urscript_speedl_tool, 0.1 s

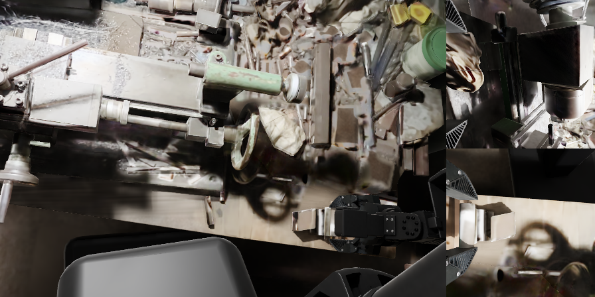R 385 783 4, -17 98 1, 7 0 100, 65. L -439 618 80, 29 59 76, 94 -1 -34, 108. Camera 858, 18 97 19, 98 -18 0

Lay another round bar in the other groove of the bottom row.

speedl(in_tool([-0.001, 0.006, 0.052, 0.00, 0.00, 0.00]), a=5) # right
rq_move(200) # right
speedl(in_tool([0.000, 0.000, 0.000, 0.00, 0.00, 0.00]), a=5) # left
rq_move(0) # left
